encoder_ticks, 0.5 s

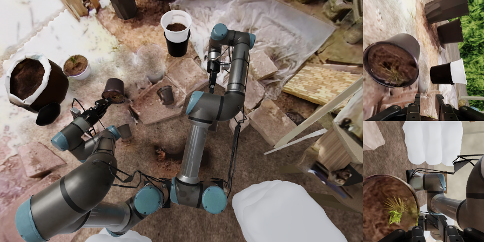R joints 78 -23 23 -10 -96 -91, 550 -164 200, -98 10 -18, -18 2 98, 26. L joints 125 -73 128 -190 -144 139, 481 388 220, 80 -42 -42, 29 -34 89, 26. Camera 107 1 1095, 29 0 -96, 0 -100 0
2932,1789,2304,1934,953,1015,26,3470,1215,3509,-114,414,3631,26

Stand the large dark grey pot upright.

2932,1789,2304,1934,953,1015,27,3476,1233,3495,-104,400,3671,26
